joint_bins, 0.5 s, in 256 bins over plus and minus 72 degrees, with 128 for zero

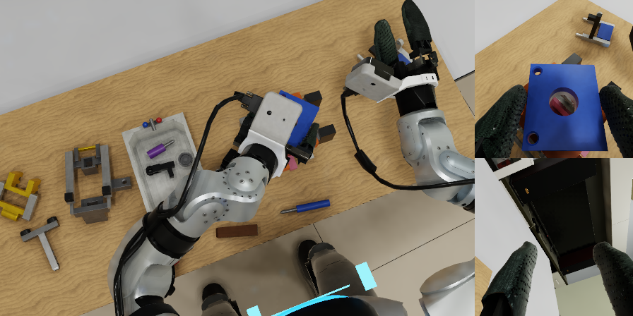R joints -11 -62 18 -36 2 55 -23, 361 -266 237, 98 -21 8, -14 -34 93, 48. L joints -66 23 -42 -9 -95 63 46, 306 -93 158, 52 -63 -58, -76 -65 1, 62. Camera 85 78 951, 24 -10 -97, -38 -92 0

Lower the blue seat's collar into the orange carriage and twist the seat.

134 134 98 128 155 134 149 167 128 127 130 128 128 130 129 73
